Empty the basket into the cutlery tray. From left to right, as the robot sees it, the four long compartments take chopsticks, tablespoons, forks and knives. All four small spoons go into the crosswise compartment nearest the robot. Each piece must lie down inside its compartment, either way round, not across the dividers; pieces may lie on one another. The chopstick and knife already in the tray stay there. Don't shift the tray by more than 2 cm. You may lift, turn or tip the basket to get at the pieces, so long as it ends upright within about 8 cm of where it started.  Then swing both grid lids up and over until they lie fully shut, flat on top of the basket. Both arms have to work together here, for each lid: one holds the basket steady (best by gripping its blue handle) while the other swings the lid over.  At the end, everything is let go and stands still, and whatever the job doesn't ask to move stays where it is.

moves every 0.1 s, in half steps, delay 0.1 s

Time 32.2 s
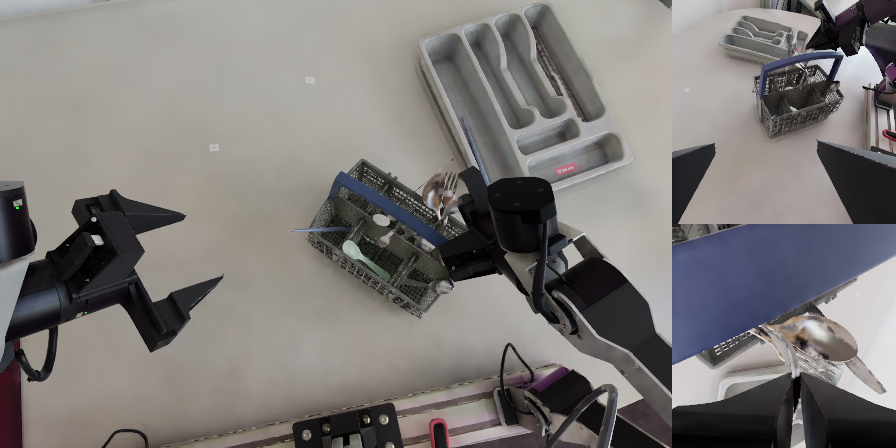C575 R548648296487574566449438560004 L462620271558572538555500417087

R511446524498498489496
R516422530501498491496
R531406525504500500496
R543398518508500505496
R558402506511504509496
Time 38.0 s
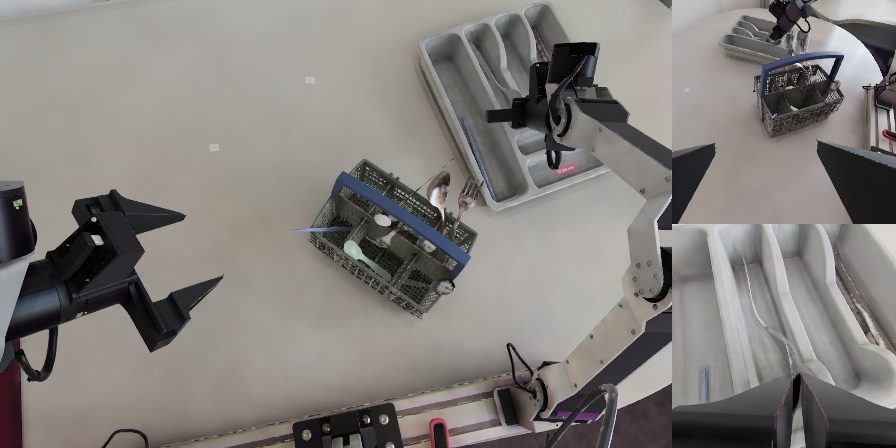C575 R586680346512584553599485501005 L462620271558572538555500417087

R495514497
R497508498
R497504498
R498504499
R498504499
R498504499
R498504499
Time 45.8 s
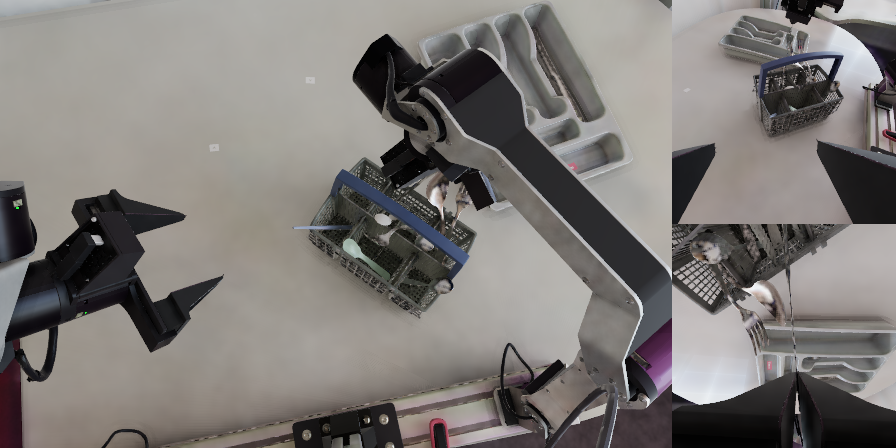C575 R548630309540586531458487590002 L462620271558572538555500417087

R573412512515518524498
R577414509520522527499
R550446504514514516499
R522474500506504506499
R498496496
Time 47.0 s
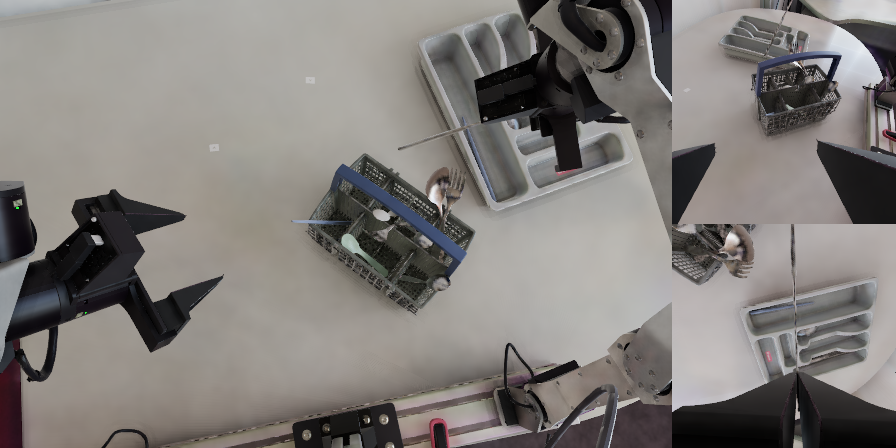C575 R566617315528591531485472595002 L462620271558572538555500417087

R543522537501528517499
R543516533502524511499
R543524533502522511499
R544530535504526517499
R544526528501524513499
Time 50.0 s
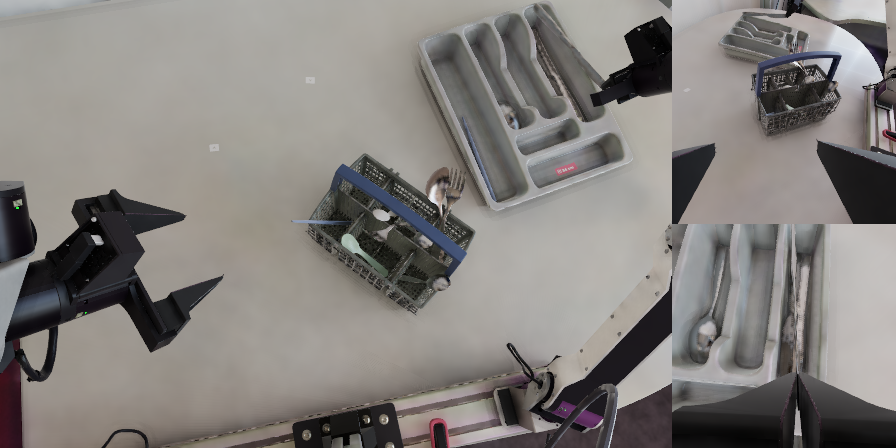C575 R618669348491592538592493538002 L462620271558572538555500417087

R501548498498508506499
R498540499498506506499
R498532499500504504499
R500526500
R501522498498504503499
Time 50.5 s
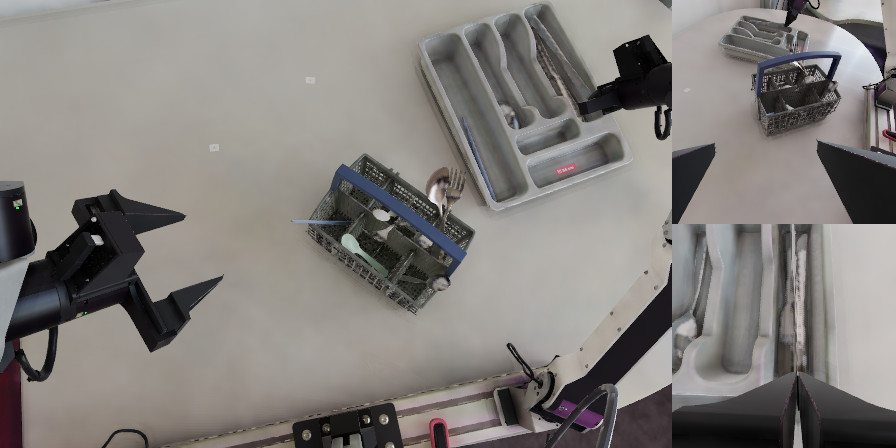C575 R617678349489592538594496535002 L462620271558572538555500417087

R499520497
R501518498
R501516498501504503499
R501518498
R501512498
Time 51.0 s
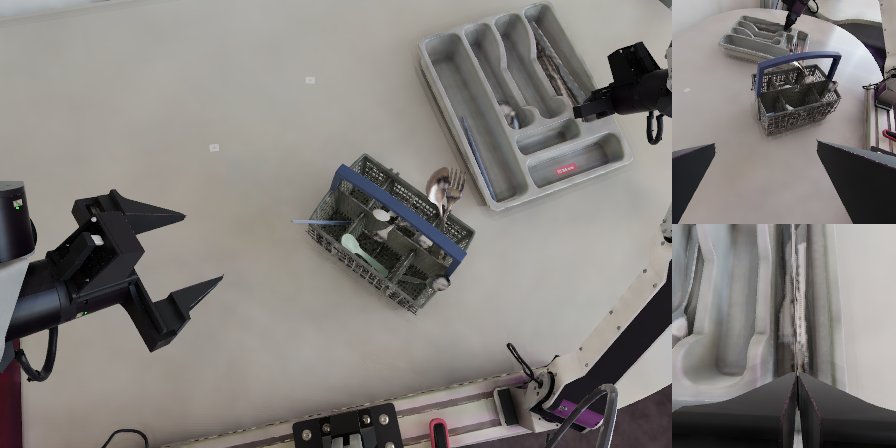C575 R617682349489592538594498533002 L462620271558572538555500417087

R501506498
hold
hold
hold
R503500499499502502514
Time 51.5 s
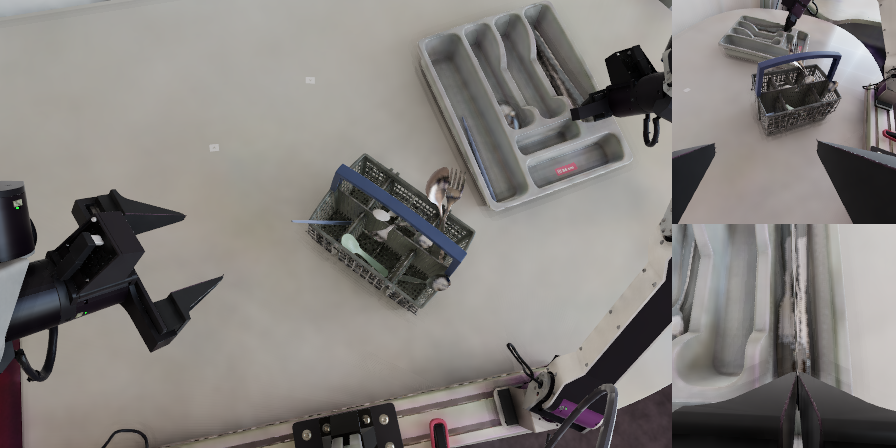C575 R617683348488592537595499533002 L462620271558572538555500417087

R501500498500502500511
R501500498500500500508
hold
hold
hold
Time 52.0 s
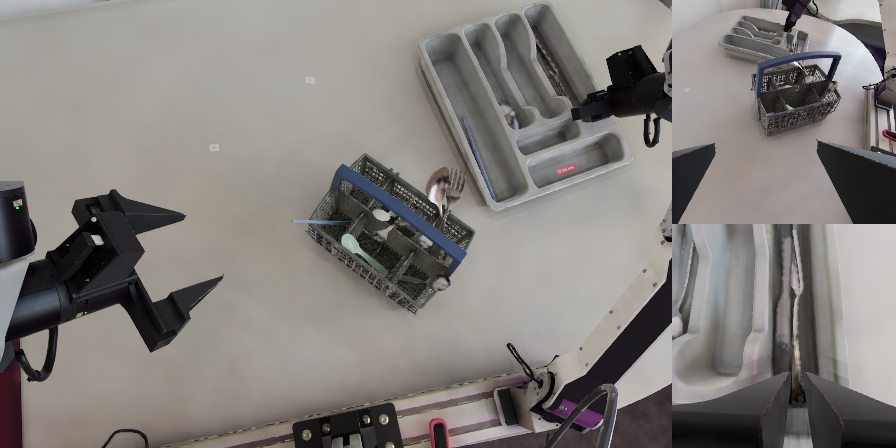C575 R617683348488592538595499532012 L462620271558572538555500417087

R499460487495506504500
R497418475490510508500
R496398476487516513500
R491404480483522515500
R486432477480524516500
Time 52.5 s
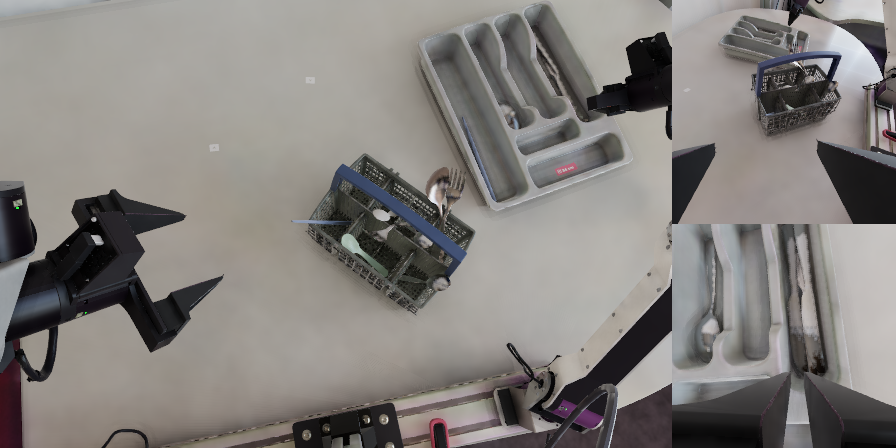C575 R615668342483595528597511520012 L462620271558572538555500417087

R480454475477524516500
R477470473476524518509
R474476474477524516509
R472482470476526515510
R468486468476526515506
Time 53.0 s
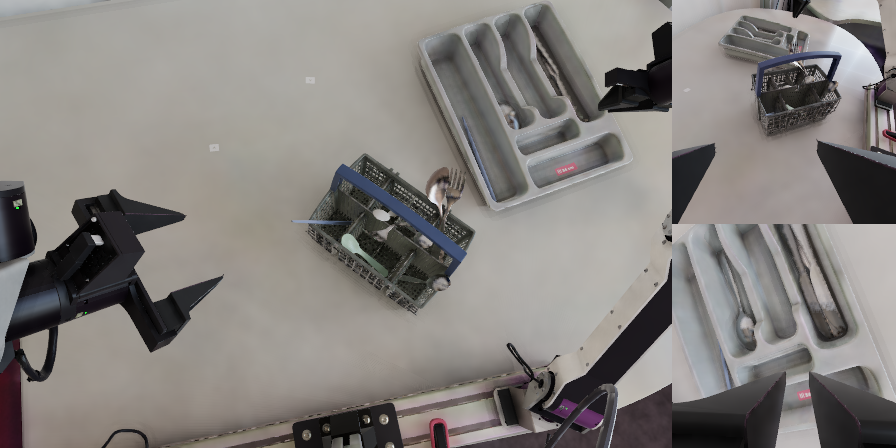C575 R610659334474596513596528492022 L462620271558572538555500417087

R464492467476524515506
R459496464476524515500
R457498460475524513500
R456500457474526511500
R454502456472526513500
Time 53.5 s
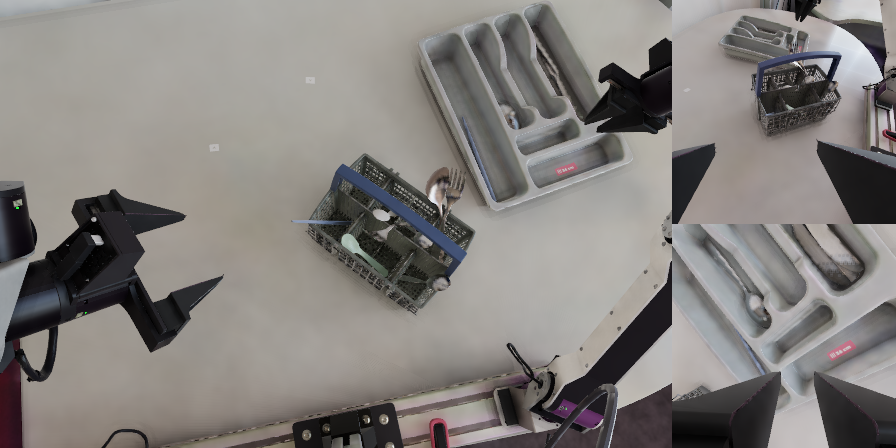C575 R601658326464593500586534463028 L462620271558572538555500417087

R454506456472524513500
R454508456472524513500
R453508458472524513500
R454508461472526513500
R456508462472526513500
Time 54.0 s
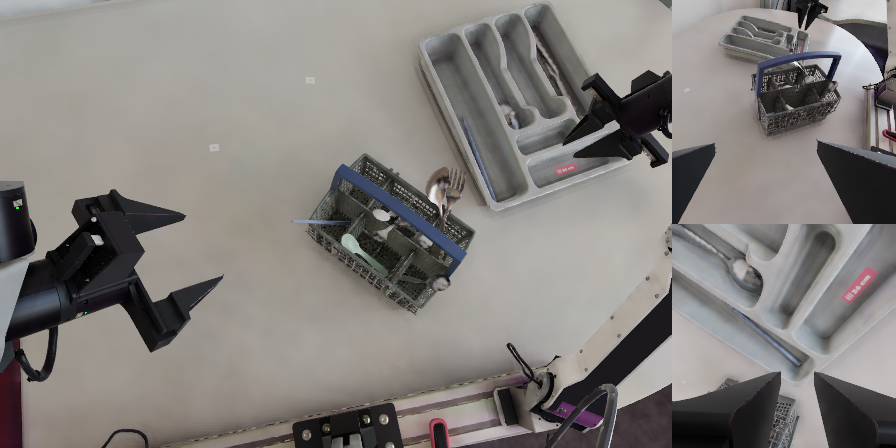C575 R591660317452587490570531435028 L462620271558572538555500417087

R456508465472524513500
R458508466474524514500
R459508468474524514500
R460506469472524513500
R461504472474524514500
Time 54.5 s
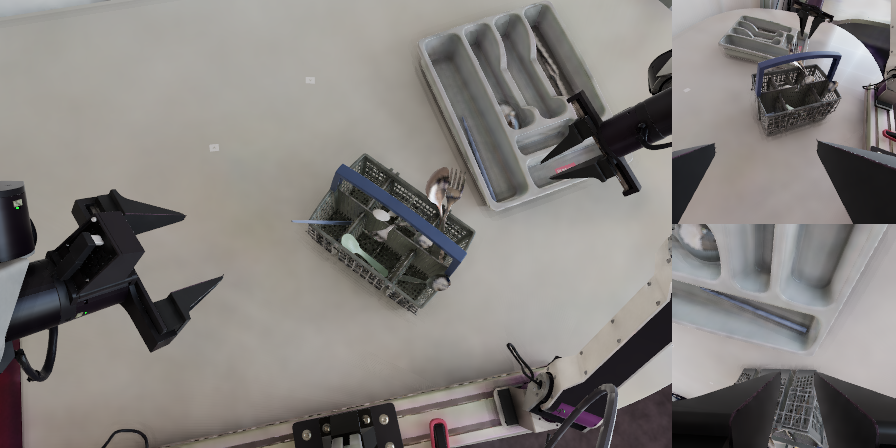C575 R582661310438577483548520415028 L462620271558572538555500417087

R464504474474524514500
R465504477473524516500
R466504478473524516500
R468502479473524516500
R470500480473524516500
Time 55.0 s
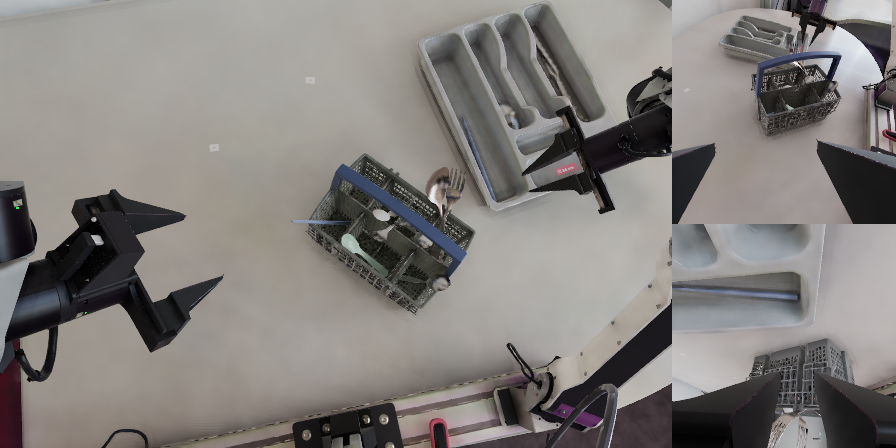C575 R574662306425564483526504403028 L462620271558572538555500417087

R470498483473524516500
R470498483473524516500
R472496484473524516500
R474494485473524516500
R475494486473524516500
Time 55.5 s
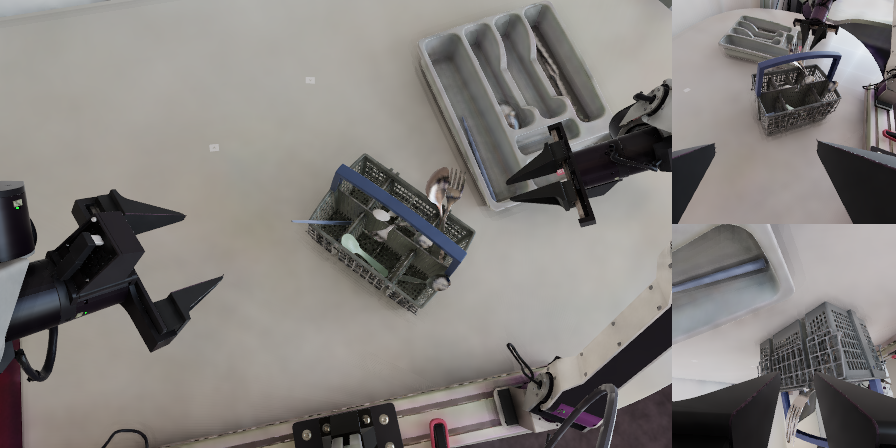C575 R567661303413548487505483402028 L462620271558572538555500417087

R477494488473524516500
R479492489473522516500
R479492489473522516500
R478490490472524518500
R478490490472524518500
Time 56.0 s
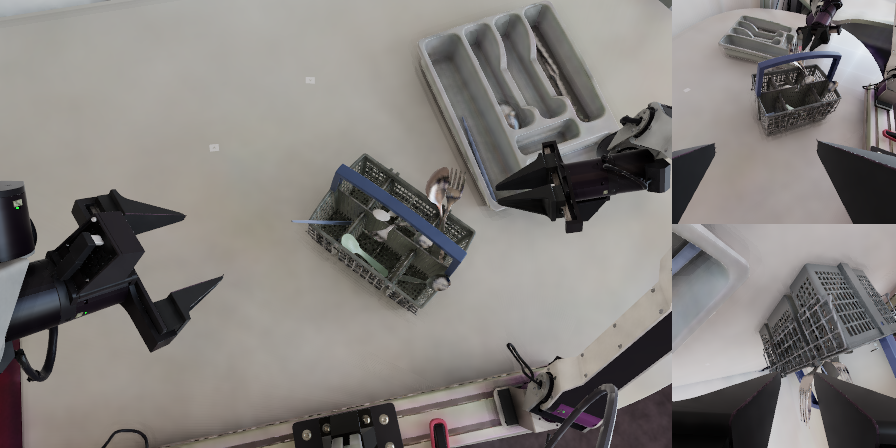C575 R562658301406533497489459410028 L462620271558572538555500417087

R488494492485512509500
R488494492485512509500
R483488494479520515500
R479488491473522516500
R479488491473522516500
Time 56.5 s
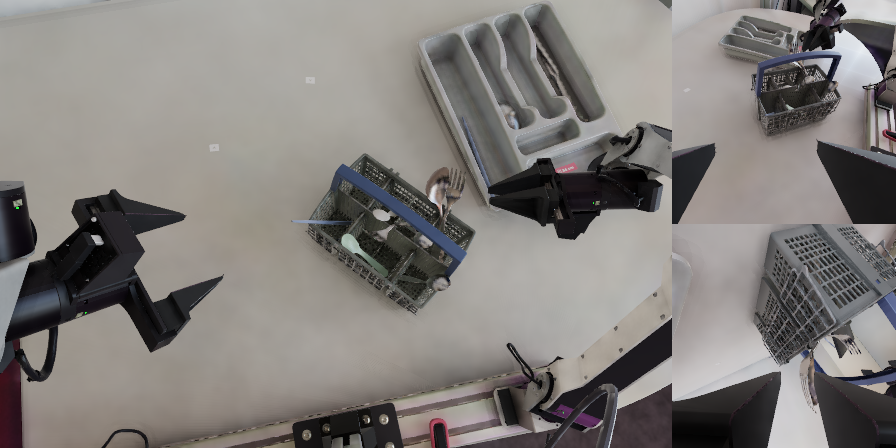C575 R559656301403522508481440423028 L462620271558572538555500417087

R487492494486512510500
R494498494
hold
hold
hold
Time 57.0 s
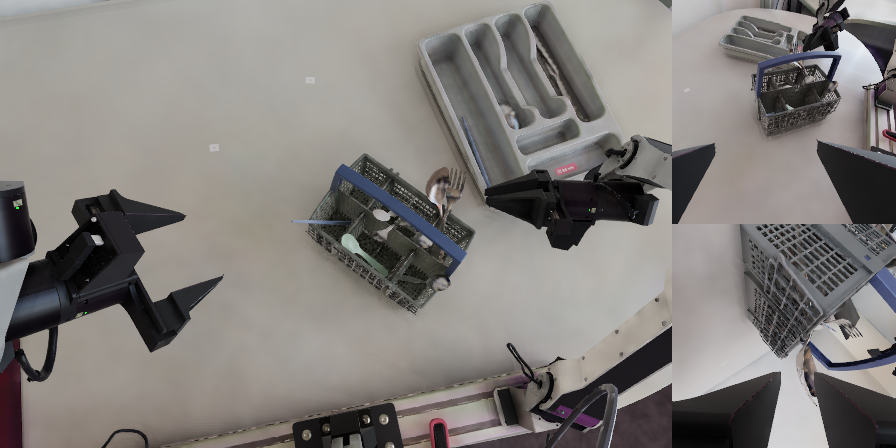C575 R558655300402518512479435427028 L462620271558572538555500417087

hold
R476504501
R453508506
R447508504
R456506502
R464504500
R467504500
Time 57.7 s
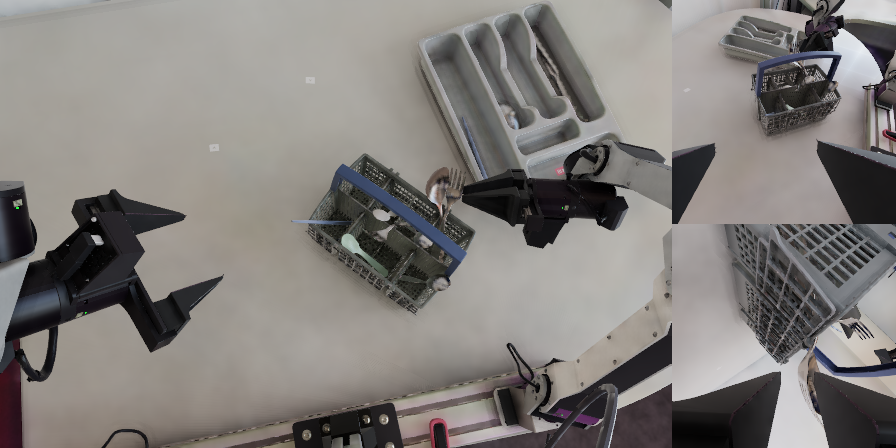C575 R548657302402518512479433429028 L462620271558572538555500417087

R479502499
R492500497
R498498499500500500472
R500498500500500500472
R500500500500500500485
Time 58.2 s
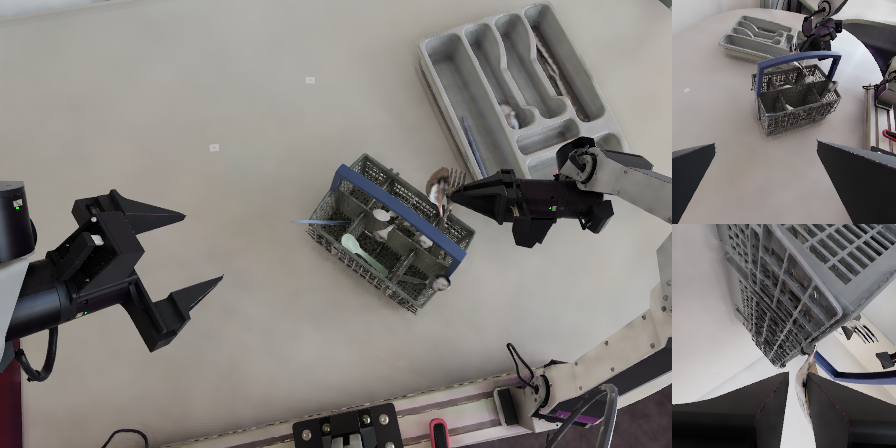C575 R545657302402516513480434428004 L462620271558572538555500417087

hold
hold
hold
R506484502506504499497
R513466501509506501497
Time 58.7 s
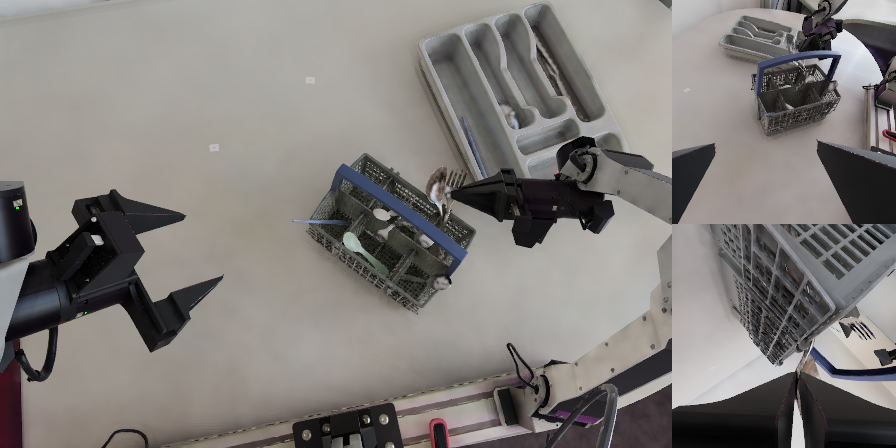C575 R545657302402517513479434428004 L462620271558572538555500417087

R510436514508502498497
R508416529503498495497
R499394545505492489497
R492388549504486486498
R481382533509484487498
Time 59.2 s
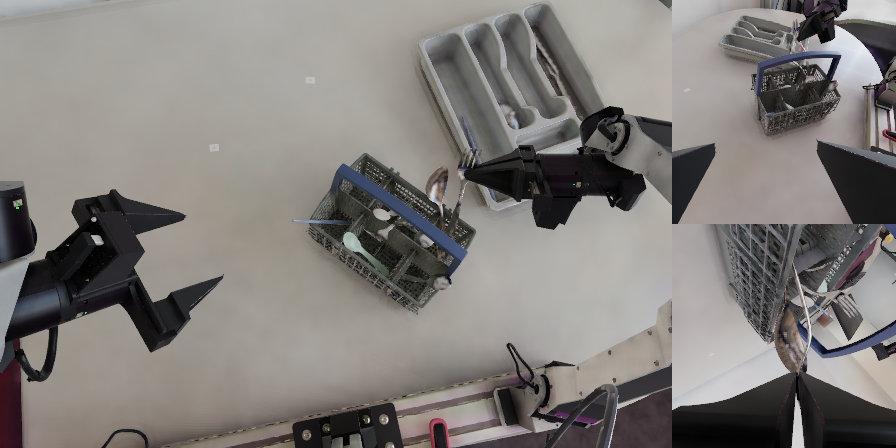C575 R547639307404525509477437426003 L462620271558572538555500417087

R476382515512484489498
R482424505508490495498
R491460503506498502498
R497488501
R497492501
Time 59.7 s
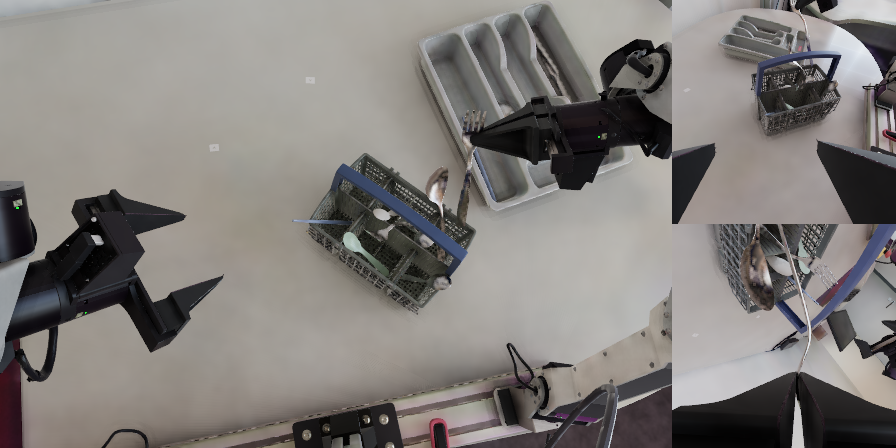C575 R544625309405531503479443420003 L462620271558572538555500417087

R497494501
R497494501
R498494499
R498496499
hold
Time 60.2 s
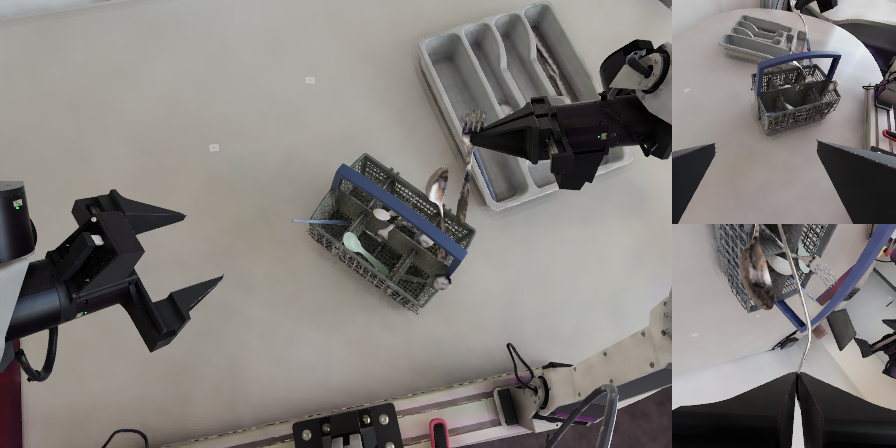C575 R544625309405530504479443421003 L462620271558572538555500417087

hold
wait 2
R498494511511494490498
R496488521524486482498
R498490529531482477498
R499498531531482477498
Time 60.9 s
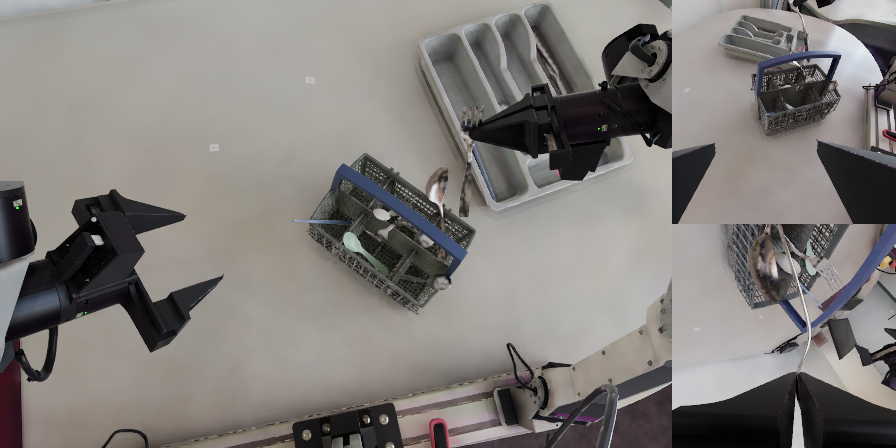C575 R543623312408538501480455413003 L462620271558572538555500417087

R503510533530482479498
R503514533530482479498
R505522532529480481498
R508526532529478481498
R511532531527478480498
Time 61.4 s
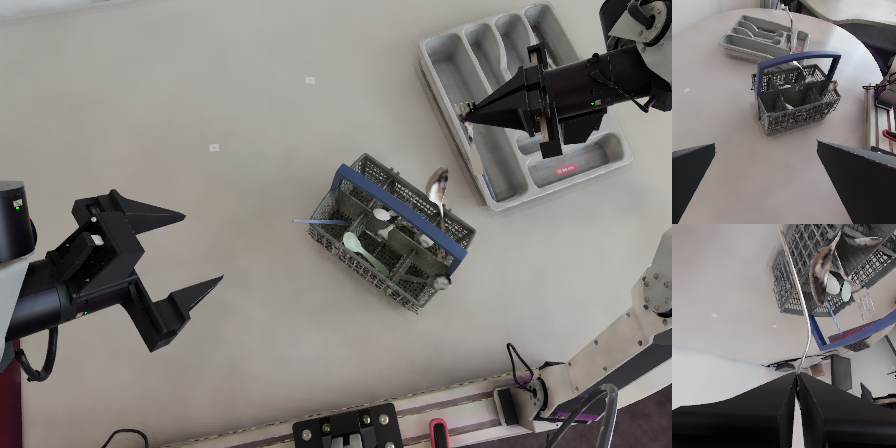C575 R543626318416554498490482402003 L462620271558572538555500417087

R512532529526478481498
R514532530528478482498
R516536530526478481498
R518538531526476481498
R520538532526474481498
